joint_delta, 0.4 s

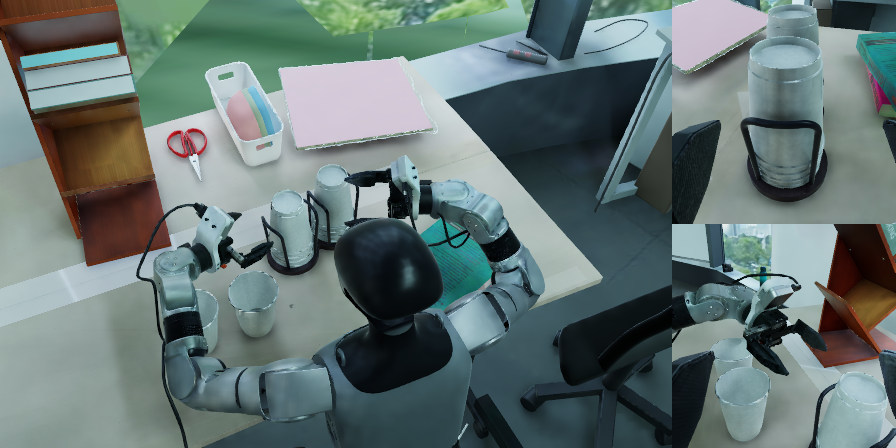R joints -34 -53 -13 -27 68 45 39, 275 -61 281, 38 93 -1, 92 -37 7, 83. L joints -46 46 -10 16 -36 21 -64, 368 87 170, 37 -91 -20, -93 -37 -3, 84. Camera -391 246 1117, 58 -25 -77, -38 -92 1

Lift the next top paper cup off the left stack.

R512489488503497496523501 L402439449635538471462501
